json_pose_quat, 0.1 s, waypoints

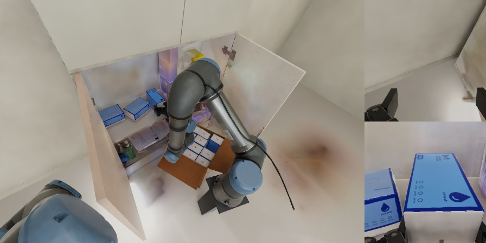R 592 -175 490, 89 32 -32, 34 -94 0, 66. L 374 441 869, 48 -1 -88, -2 -100 -1, 88. Camera -95 -18 1222, 56 -28 -78, -30 -95 13
{"right": {"position": [0.592, -0.175, 0.490], "rotation": [0.101, -0.801, -0.140, -0.572], "gripper": 0.066}, "left": {"position": [0.374, 0.441, 0.869], "rotation": [0.000, 0.969, -0.011, 0.245], "gripper": 0.088}}

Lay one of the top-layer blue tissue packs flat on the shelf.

{"right": {"position": [0.593, -0.175, 0.491], "rotation": [0.099, -0.804, -0.141, -0.569], "gripper": 0.079}}
